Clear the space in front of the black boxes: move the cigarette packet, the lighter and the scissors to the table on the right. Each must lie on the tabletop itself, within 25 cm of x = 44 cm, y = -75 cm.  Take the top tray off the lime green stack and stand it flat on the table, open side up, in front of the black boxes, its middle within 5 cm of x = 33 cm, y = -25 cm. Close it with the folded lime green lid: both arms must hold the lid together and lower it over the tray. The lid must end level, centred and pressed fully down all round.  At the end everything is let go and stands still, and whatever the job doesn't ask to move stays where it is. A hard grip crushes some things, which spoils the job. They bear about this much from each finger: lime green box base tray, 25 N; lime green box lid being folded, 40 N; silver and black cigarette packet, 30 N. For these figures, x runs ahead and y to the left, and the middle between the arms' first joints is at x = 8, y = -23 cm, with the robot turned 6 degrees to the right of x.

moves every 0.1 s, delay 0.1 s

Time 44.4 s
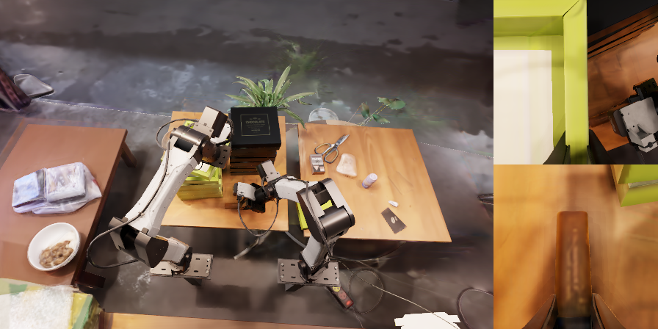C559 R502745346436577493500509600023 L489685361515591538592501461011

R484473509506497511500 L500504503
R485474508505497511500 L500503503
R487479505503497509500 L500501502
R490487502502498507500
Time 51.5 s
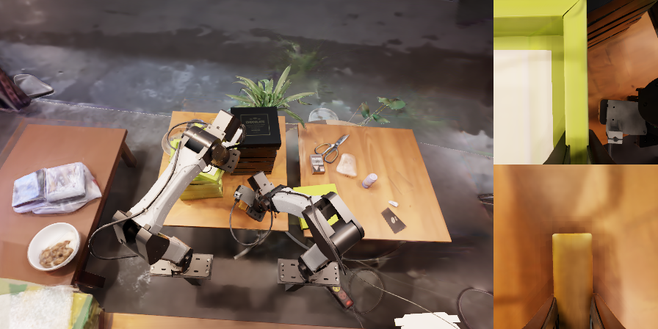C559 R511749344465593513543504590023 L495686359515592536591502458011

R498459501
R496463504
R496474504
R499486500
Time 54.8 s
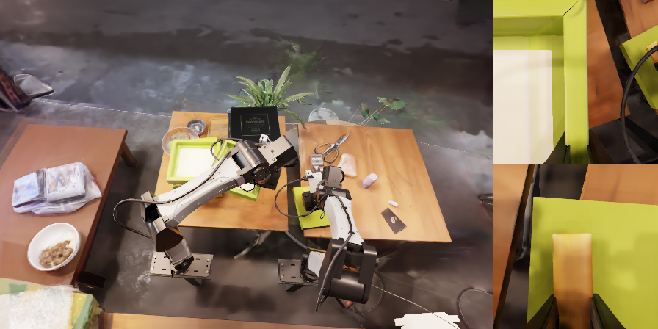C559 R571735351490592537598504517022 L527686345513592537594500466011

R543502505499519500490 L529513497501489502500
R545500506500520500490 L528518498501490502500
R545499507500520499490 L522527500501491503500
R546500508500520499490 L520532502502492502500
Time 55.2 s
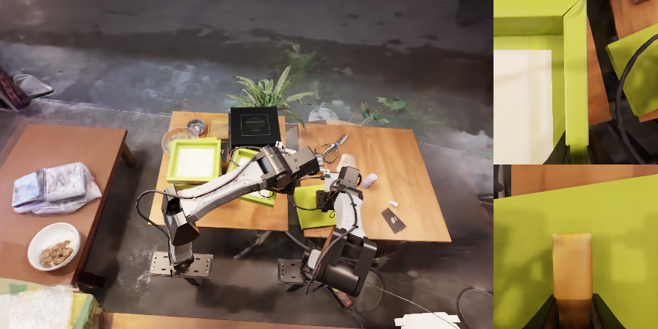C559 R585735351497593536600505495022 L536692343510593536596501473011

R547500508501520499490 L513537504502494501500
R548500508501521499490 L507543504502495502500
R548500507501521499490 L503545505502497501500
R548500508501521498490 L503542506503498500500
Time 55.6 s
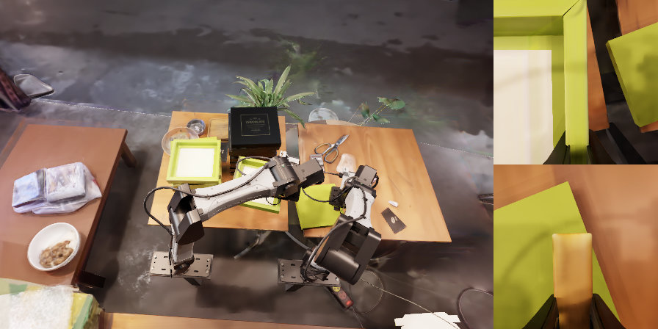C559 R599734352505593536596505474022 L538706343506593536597503477011

R549500507501522498490 L504539506503498499500
R549501506500522498490 L504535507504498497500
R550501506500523499490 L504534507504498497500
R550501506500523499490 L502536507504498498500
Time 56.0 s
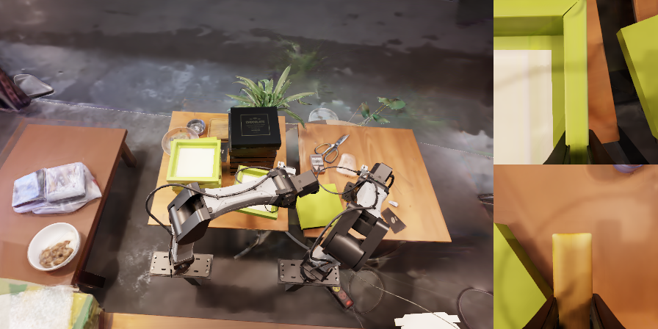C559 R613734354513593534589504454022 L538721343505593536597503477011

R549503505500523499490 L503536508503499498500
R549505503500523499490 L503538508503499498500
R543516502500520499490 L502541507503499499500
R536524501500517499490 L501541507
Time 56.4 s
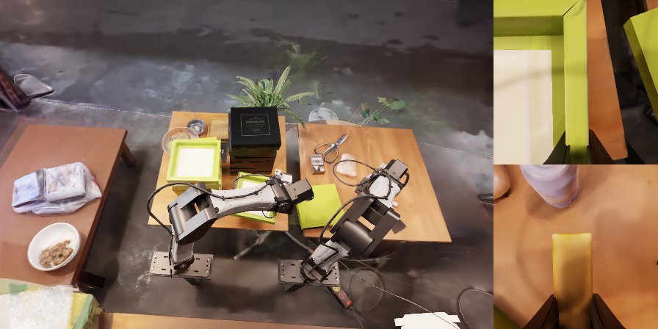C559 R627734355520593531577505436022 L539731343508592537597501477011

R526525500500512499490 L501533507
R518524500500508498490 L501527508
R514521501501505497490 L500523508
R510522500500503498490 L497523506
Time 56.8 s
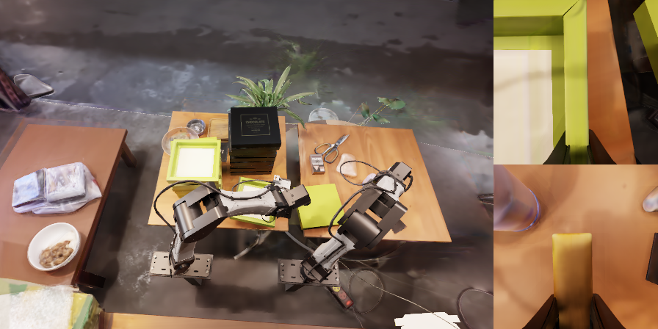C559 R632739356523593529571505430022 L540740344510592538597499477011

R507524497 L495523505501499504500
R505522495 L495518504501499504500
R504520495 L495516504501499504500
R504519495 L494515503501499504500
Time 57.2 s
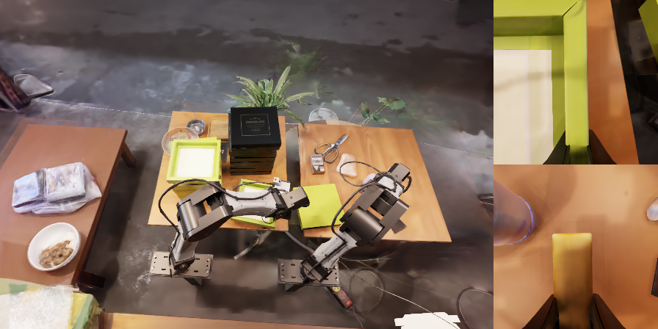C559 R633742357523593529571505429022 L540744344510592538597498477011

R504521494 L493517503500499504500
R503522494 L492518503500499505500
R503520493 L492517502500499505500
R503518494 L492514502500499505500
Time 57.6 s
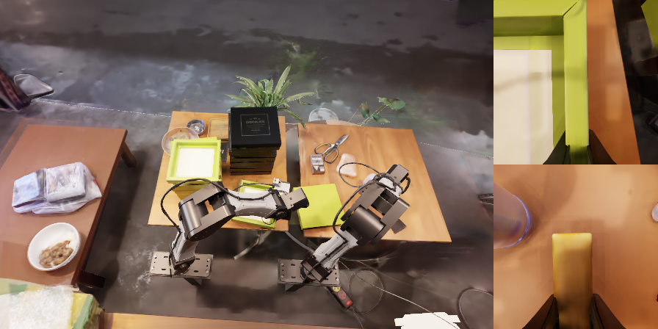C559 R633745357523593529571505429022 L540746345511592538597498477011

R503516494 L492513502500499504500
R503515493498502500534 L492511502500499504515
R502515493498502500534 L491511502500499505515
R502515493498502500522 L492510502500499505509
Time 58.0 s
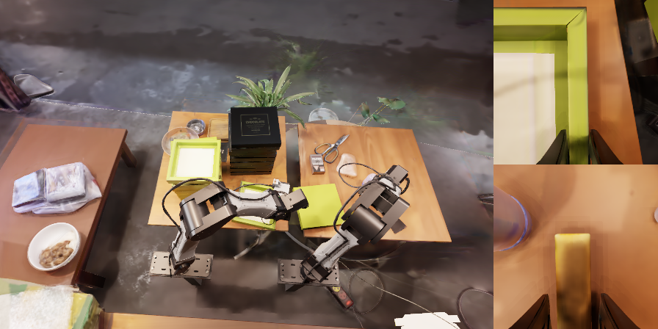C559 R634745357524592530571505429055 L541747345511592539597498477025

R501514492498502500500 L491510502500499505500
R501514492498502500500 L491510502500499505500
R501512493 L491509502500499505500
R502507496 L492508501500499505500
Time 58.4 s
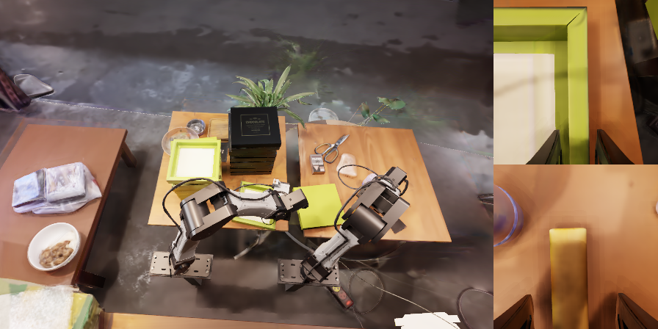C559 R633749355524593528570504428055 L540748345510592539597499478025

R502502499 L493505501500500504500
L495502500
L497501500
L498501499
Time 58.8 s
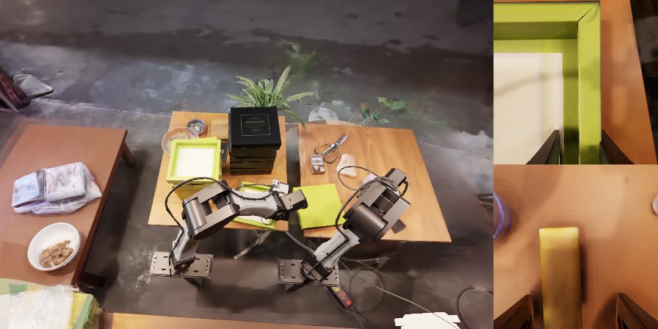C559 R634749355525593528569503428055 L539749345508592539598501478025

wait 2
R499488500 L501488499
R499476500 L503477499
R498460498499503502500 L506463501500504499500
R497443498499505502500 L511451504501507497500
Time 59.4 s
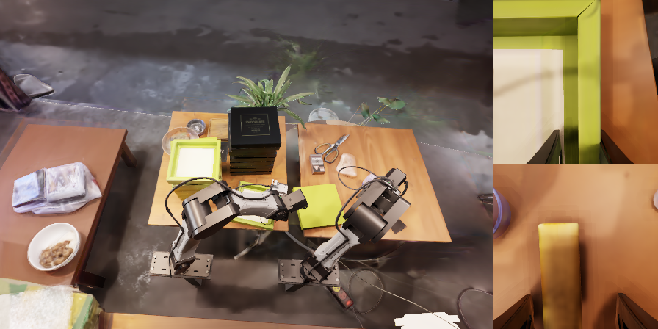C559 R633748354523594526569504427055 L537749345503593537597506477025

R494445496498512503500 L515453506501515496500
R488457491496517505500 L516460508500520495500
R481477483493522509500 L516473507498525496500
R475489481491523512500 L518480506497527496500
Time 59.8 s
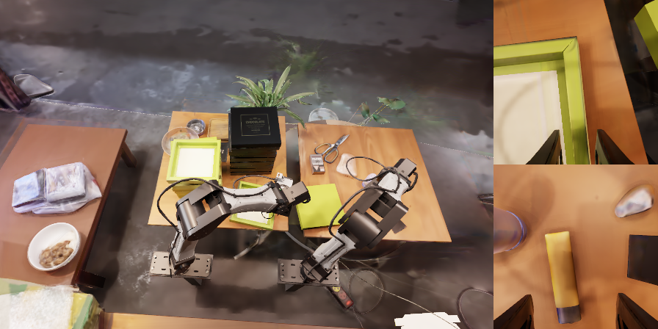C559 R634735353524595521557504418055 L539740347508593537593507463025

R476490482492525512533 L522481505498529495540
R479490484494525511533 L526480506498530494540
R480493485495526511517 L528480507499530492540
R479495485495525511500 L530481508499530492524
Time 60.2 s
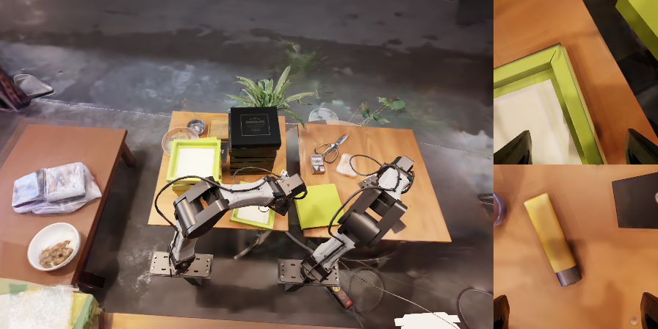C559 R628734348517598511535504406087 L539740348513595529580507441074

R479496486495525512500 L529483508499530492514
R479496487496525512500 L529486508499531493500
R478496488497525513500 L528489507499531494500
R477496487498525514500 L527491507499531494500
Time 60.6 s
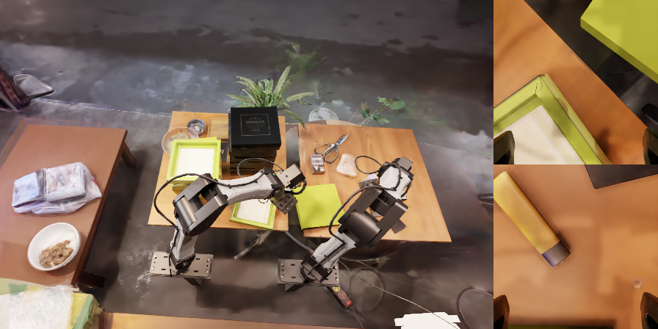C559 R624735344509599505511504401087 L543738350521595523562505422088

R477496487499525514500 L526491506499531494500
R478496487500526514500 L525490505498531495500
R478496486501526514500 L524490505498531495500
R476497485501526515500 L524490504498531495500
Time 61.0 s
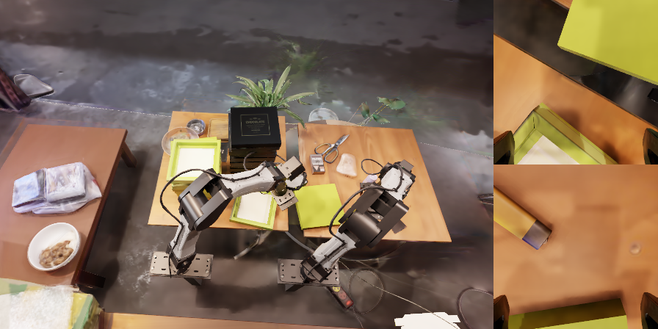C559 R620735340499600505485504401087 L546739353526595515539504408088

R473496484502525515500 L522491503498531496500
R473494485503525514500 L521492502498531496500
R474491486505525513500 L520492502498531496500
R475490488505525513500 L519492501497530496500
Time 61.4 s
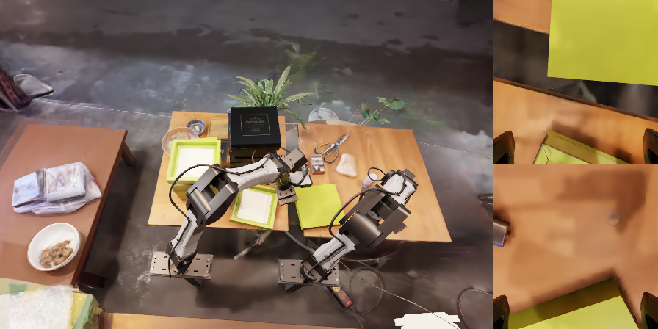C559 R614738335488599508460503408087 L549739356528596506513503401088

R476490489506525513500 L518491501497530496500
R475491490507525512500 L518492500497530496500
R476491490508524511500 L517492499497529496500
R480491493508521509500 L515493498497527496500
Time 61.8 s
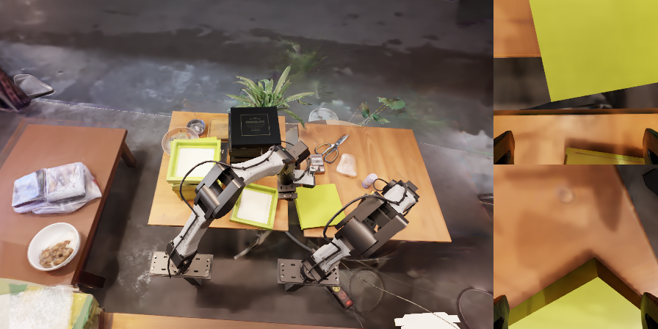C559 R608738330481597517438501422087 L552739358527596499486502401088

R485491497507517507500 L513493496497523496500
R487492499507514506500 L512492496496521496500
R487492499507513506500 L513492497496520496500
R488492498506512505500 L514492498496520496500
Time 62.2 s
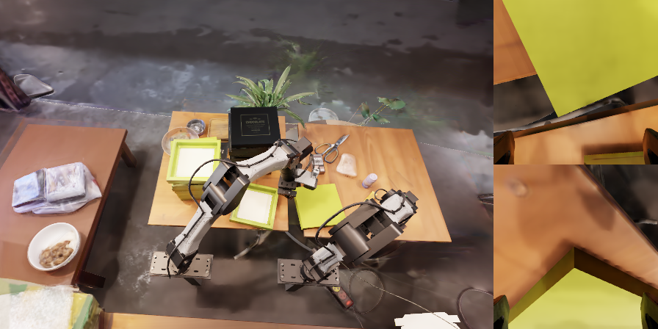C559 R604738328479594526425501433087 L553739360525597493466502406088

R491491500505508503500 L512493497496520497500
R493492501504504502500 L511494496496520497500
R495492502503502502500 L508494494496515497500
R495493501 L506494492495509496500
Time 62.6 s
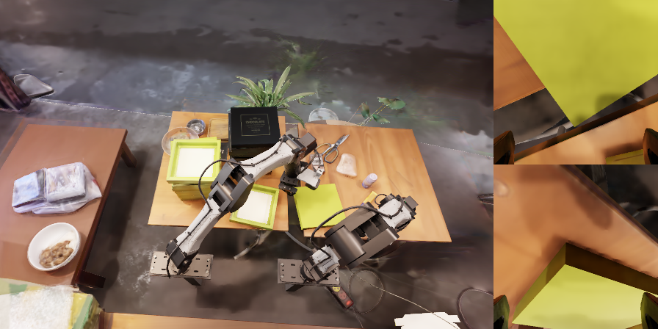C559 R603738328479593530421502439087 L555739362523597490450502413088

R494493501 L504493491495505496500
R494493500 L507492493495503495500
R495494500 L508492494496502495500
R495495499 L509492495496501494500
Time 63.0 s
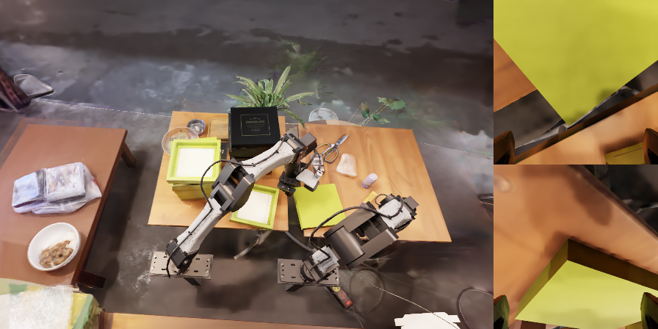C559 R603736328479592532421503439087 L554739361521597487447500415088

R495497498 L508494496497501495500
R497499499 L506496497498500497500
L504497499
L502499500
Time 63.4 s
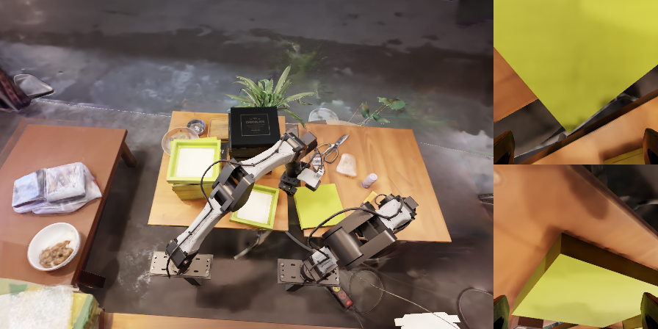C559 R602736328478592532421502439087 L556737360525596485446501416088

hold
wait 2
R500509500 L499510501
R500518501 L498519502
R498527502 L498528502
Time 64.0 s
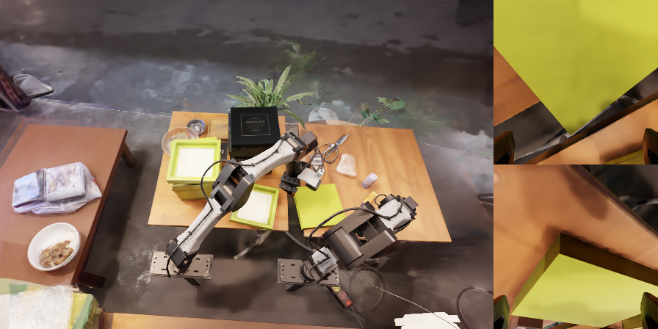C559 R602737328478592532421502439087 L557738360526595484446501416088

R498532504 L497534502
R500529506 L500530502
R501524508 L503525503
R502519509501499497500 L505519502
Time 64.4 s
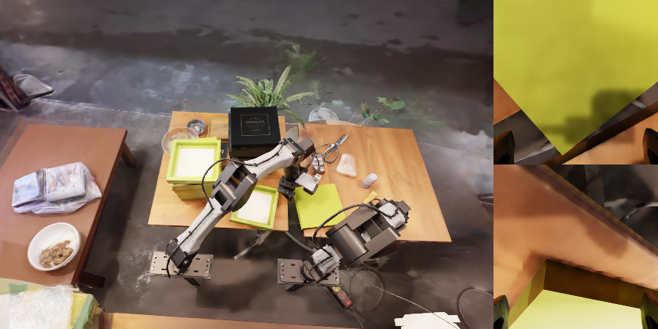C559 R600745328477592531420500440087 L556747360524596483446499416088

R501518509 L506517501
R500515508 L504510498
R499513507 L503504497
R501511506500496499500 L499498493500496500500
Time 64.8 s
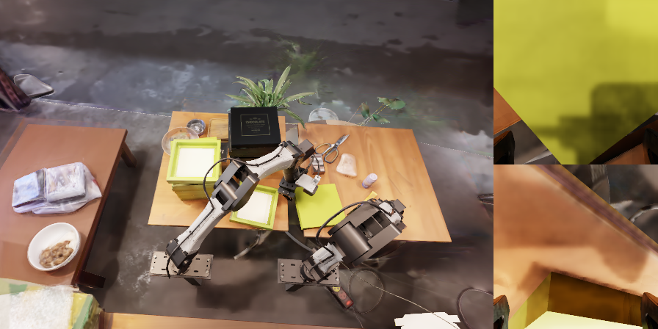C559 R600748330478592532421502439087 L557749361526595484447500416088

R502510506500492500500 L497495489499493500500
R504509506499487500495 L494493484499490499495
R507506508500483499495 L496485484502488497495
R507503509501481498492 L495486482503486497492
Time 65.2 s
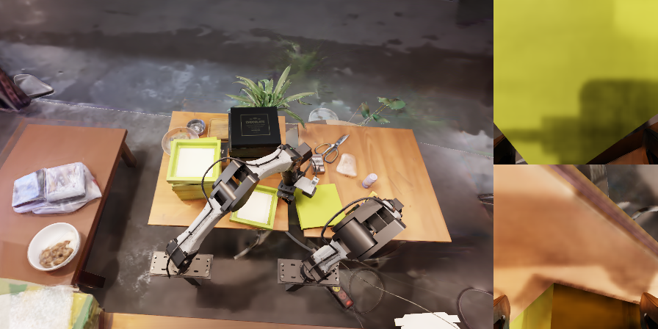C559 R601750332475592530425501434083 L554751356525595482454496411083

R504503507500480499492 L498487484504485497492
R501504506499479499492 L502487487505485496492
R501504507499478500492 L504488489505485495492
R501504508499479500492 L505488489505484495492
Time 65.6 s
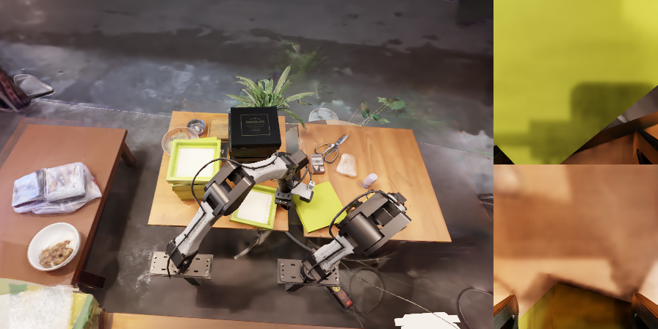C559 R603750335472592526438503422072 L551751350527595486467495406071

R500504508499479501492 L505489489505484495492
R499504508498479501494 L505489489505484495495
R498504508498479501500 L505489489505484495500
R497505508498479501500 L505489489505484496500
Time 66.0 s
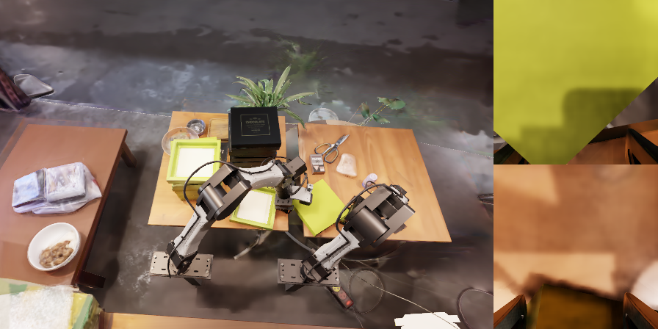C559 R605750339468592521453504412063 L551751346530595490481496402064

R496505507498480501500 L506489490505485496500
R495505503498484502500 L505490494504488496500
R494504502497486502500 L504490495504489497500
R493504502497486503500 L503490494504490497500
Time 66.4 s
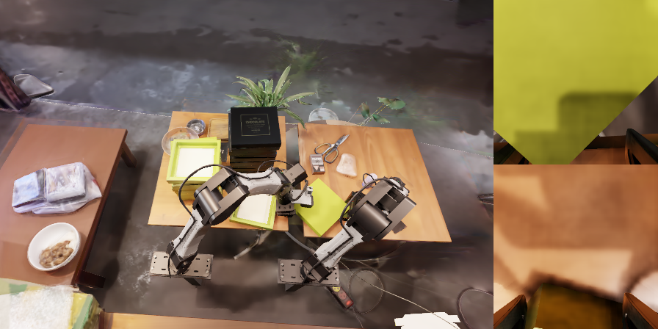C559 R606750342467593517466505406063 L552751343533594495493497400064

R493504503497486503500 L502491492504489497500
R494505501497488503500 L501491493503492497500
R493503499497490503500 L501492495503493498500
R492502499497490503500 L500494496503493498500
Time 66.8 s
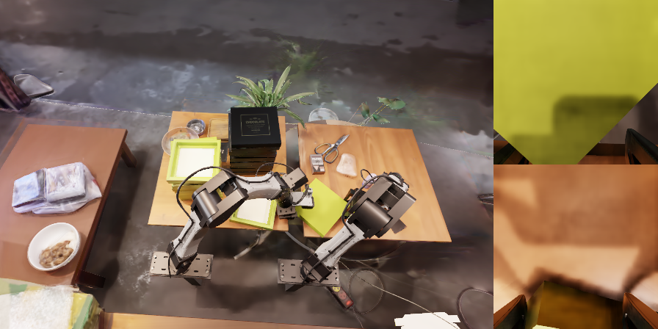C559 R606749344466593514474505403063 L553752341534594498500498400064

R493502499497492502495 L500494496503495498495
R493504498497494503495 L499494497503496499495
R493505496497496503492 L498493497503498499492
R491505496497496504492 L498493497503499499493
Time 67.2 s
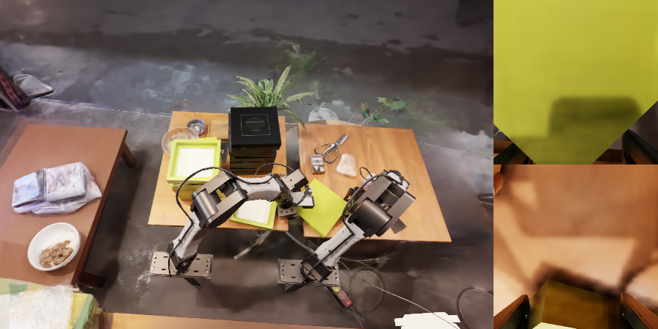C559 R607749345467593512478505402058 L553752341535594500504499400057

R491505497497497504494 L498493496503499499495
R490505498498497505500 L498493495
R490504498498497505500 L499494495
R492503498499498504500 L500495498
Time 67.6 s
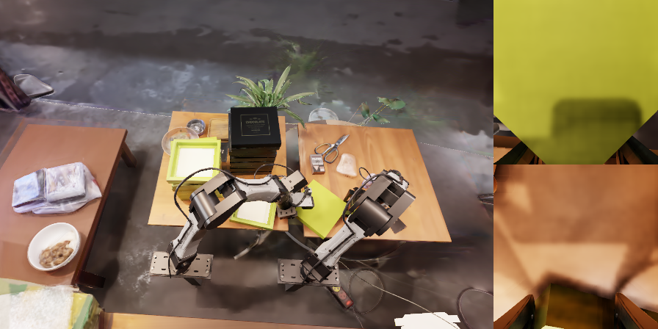C559 R606750345465593510480503402053 L552751340535594502505500400052

R494501499 L502496501
R497500499 L503497502
R498500499 L504497502
L504497502
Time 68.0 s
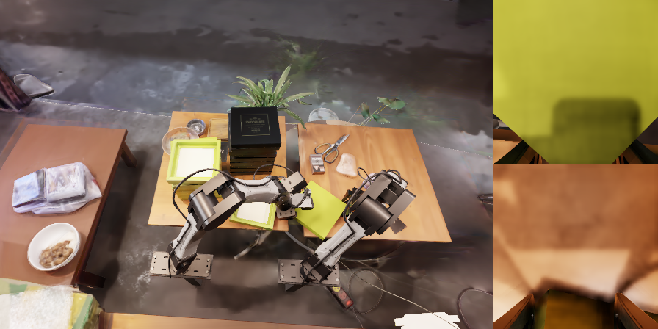C559 R605750345463593509482503402053 L552751340534594502505500400052

L504497502
L504497502
L504497502
L504497502
L504497502
L503497502
L503497502
L504497502
L504497502
L503497502
R498495499 L504492502
R497490499 L505487502
R497484499 L505479502500500500500
R498478499499500502500 L506472502
R498470501500500502500 L506463503500500501500
R496465502500499503500 L505457503501499501500
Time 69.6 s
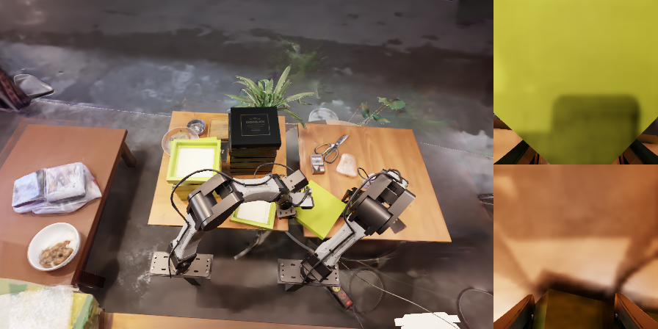C559 R604748345461592508481501402053 L551746340532595502506500400052

R488465502500497504500 L496457500500498503500
R479466502499495505500 L489460498500496503500
R469472504499493505500 L479469496499494504500
R463476507500491505500 L473477495498492505500
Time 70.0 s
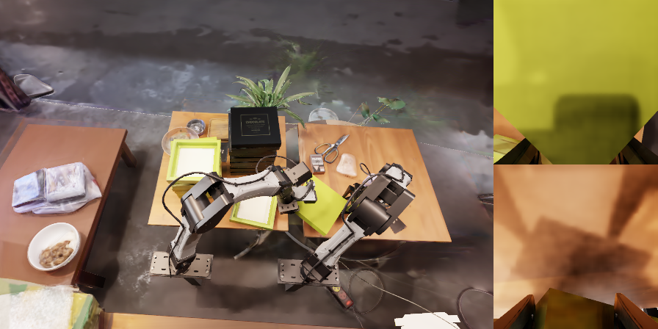C559 R601742346457590506485499401052 L548734339529596504508502400052

R460479509500491505500 L470485496498491504500
R458481509500492505500 L468492496498490503500
R456483508499492504500 L466498496497489503500
R457484507500493503500 L466501497497489503500
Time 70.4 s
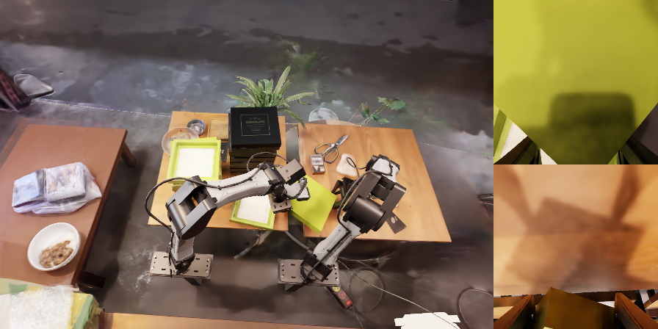C559 R590740350454589500497499400052 L539727338526596506517502401052

R457485508500493503500 L466503498498489502500
R457486508500494502500 L467504498498489502500
R458487509500494502500 L467504499499489501500
R459488509501494501500 L468504500499489501500
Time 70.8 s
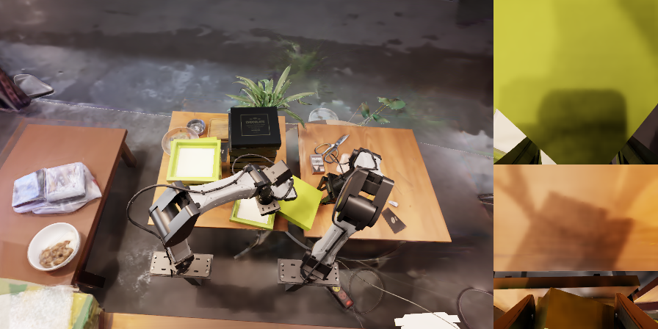C559 R577739353452588494508497400052 L528727335523597507526501404052

R459488510502494501500 L469504502500489500500
R459488511502494500500 L470504502500489500500
R459489513503494500500 L470505502500489500500
R459489513503494500500 L470505503501489500500
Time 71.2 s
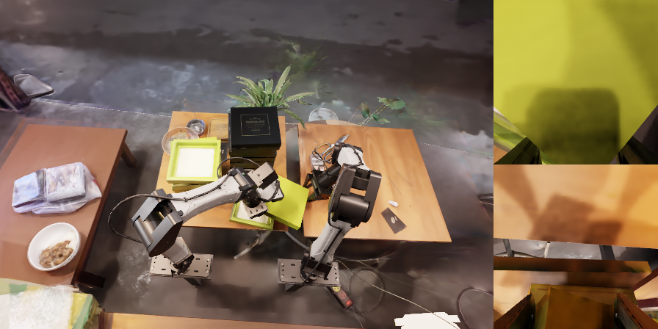C559 R564739355453587487518495402052 L517727333522597508535500406052

R461491514503495501500 L473507505501489500500
R464492515504495501500 L476508506501489500500
R474493513503498501500 L484508507501492500500
R477496511503498502500 L487509507501492500500
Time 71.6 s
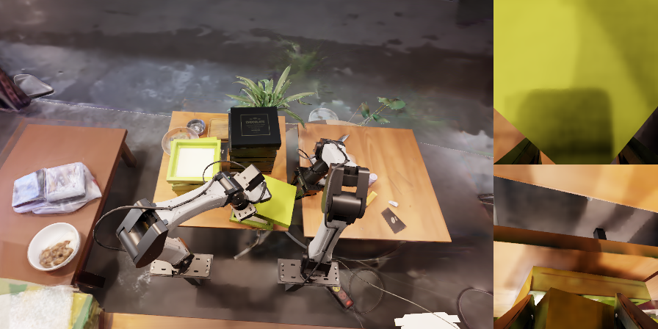C559 R554739358455588485526497403052 L508728332521597510542500409052

R479499511502499502500 L489509508501493499500
R479500511502498502500 L489510508501493499500
R483499511 L493508509502494499500
R487499511 L496508510502494499500
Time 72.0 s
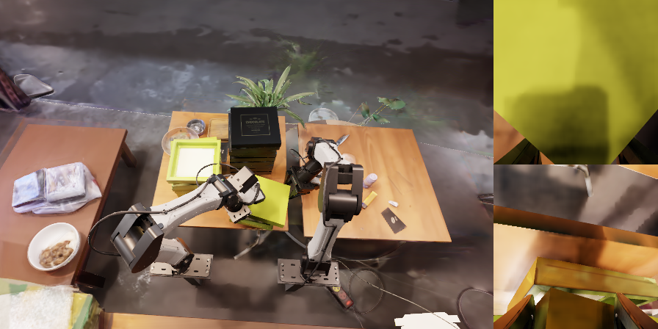C559 R549740358455587483529496404052 L504730331519598510546500411052

R488499510503500501500 L497508510502495498500
R487499511503500501500 L496509510502495498500
R486499511 L496509510502494499500
R487500510503499501500 L497509510502495499500
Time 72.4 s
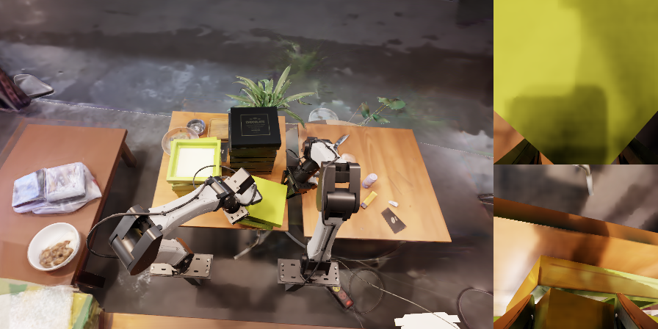C559 R547741359455587482530496405052 L502732331519598510548500412052

R489499510 L499507510502495498500
R492497510 L499505510503496498500
R494496510 L500502510503496498500
R495495510 L501502510503496498500
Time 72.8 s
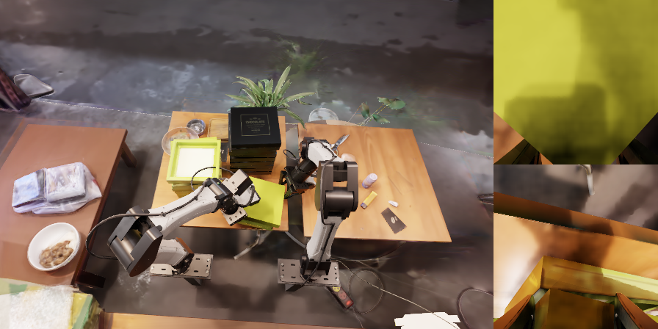C559 R546742359455587482531496405052 L501733331520598510548500413052

R495495510 L501502510502496499500
R495495510 L501503510502496499500
R495495509 L501502510501497499500
R495495509 L501502509501497499500
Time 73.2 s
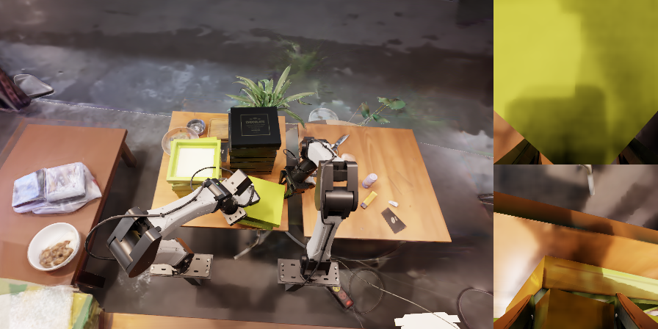C559 R546742360455588482531497405052 L501733332520597511549500413052

R496496507 L501503508501497499500
R496498504 L502503505
R497499502 L502503504
R497499501 L502501503
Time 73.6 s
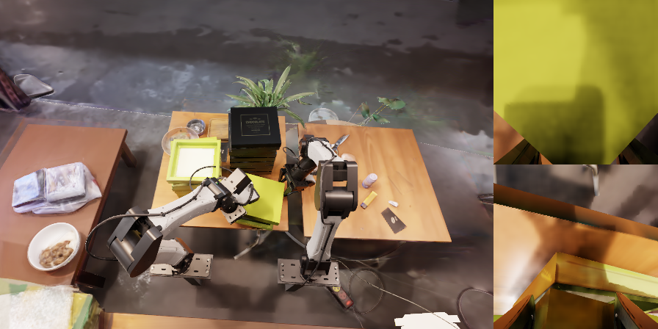C559 R545741362455588484531499405052 L501734333520597512551501414052

R498499500 L503500502
R498499499 L503499502
R498499499 L503499502
R498499499 L503499502
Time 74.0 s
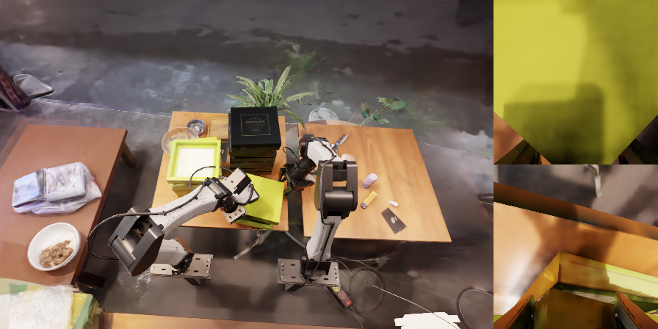C559 R545741362455588485531499405052 L501734333519597512552500414052

R498499499 L503499501
R499499499 L503499501
R499499499 L503499501
R499499498 L502498502
R499499498 L502498502
R498507498498500502500 L501504502500501501500
R497515498497501503500 L500509502
R497517498497501503500 L499511502499501502500
R497516497497501503500 L499510501
R498511494 L500506498
R498508492 L500504496
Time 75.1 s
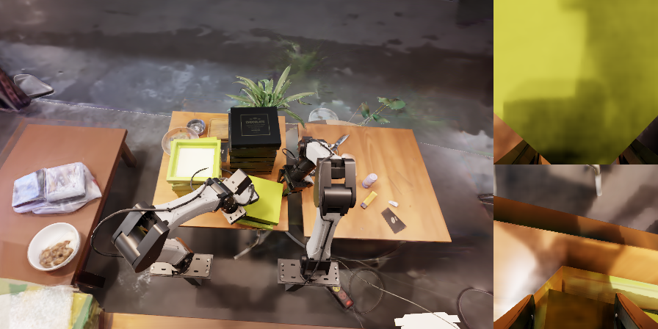C559 R544745363454587484530498405052 L501738333517598511552500415052

R497506488 L499502492
R497505486500500501500 L498501490
R496502487503500501500 L497501490504501499500
R496498491507500500500 L497502493508501498500
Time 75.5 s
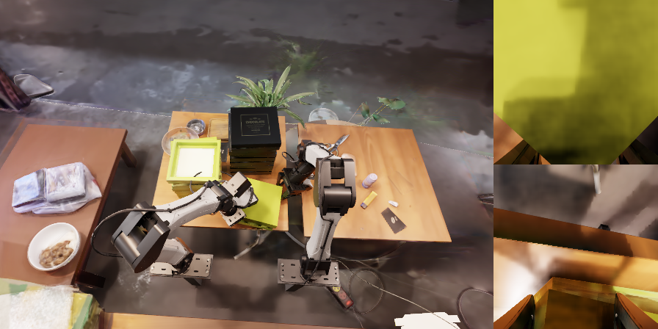C559 R543748359452586483529497404052 L499740331517598510552500414052

R496494496510500499500 L497502497511501498500
R496493499511500499500 L497503500512501498500
R494495500508500498500 L495501502509501499500
R493497500506500498500 L494499502506501498500
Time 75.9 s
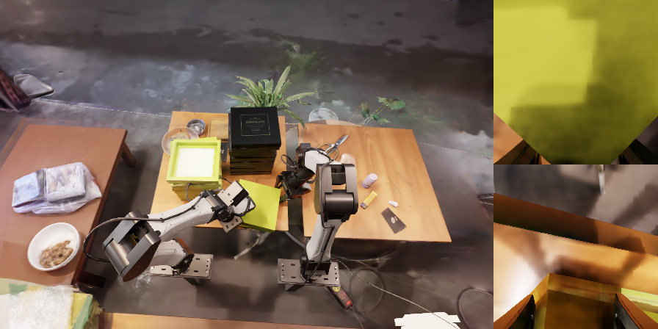C559 R541747358452587490529505404052 L497742329518597518552506415052

R493499500503500496500 L494500503504501496500
R495499499501500494500 L495502503502502494500
R497499499501501491500 L497504503501503491500
R500498499500501489500 L500505503501503489500
